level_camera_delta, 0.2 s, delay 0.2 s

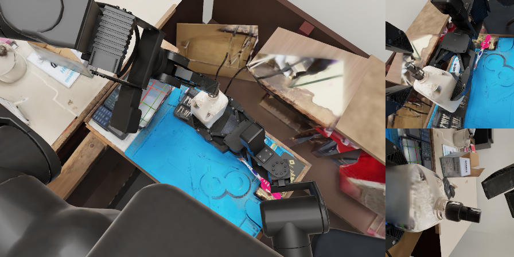R 35 751 198, -64 34 69, 74 0 68, 74. L 22 611 202, 56 83 1, -75 51 42, 55. Camera 870, 0 98 18, 100 0 0

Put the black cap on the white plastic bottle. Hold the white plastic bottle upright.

R500500500500500500459 L509495504488483526502
